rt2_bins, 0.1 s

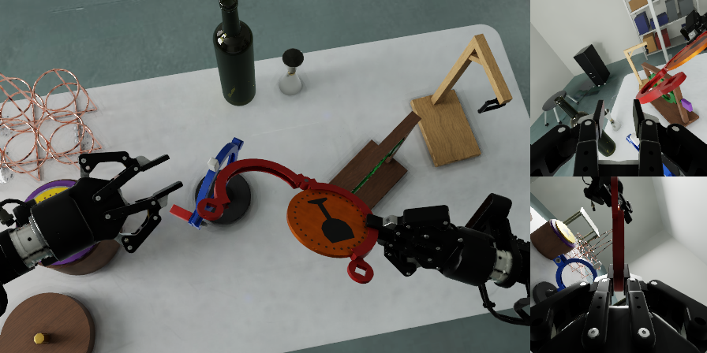R 330 -136 293, 42 90 11, 44 -31 84, 13. L 421 131 366, 40 -90 -16, -84 -29 -45, 36. Camera 202 34 1011, 29 -4 -96, -14 -99 0

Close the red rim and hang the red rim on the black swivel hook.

0 128 128 128 128 128 128 255 128 128 124 136 118 122 149
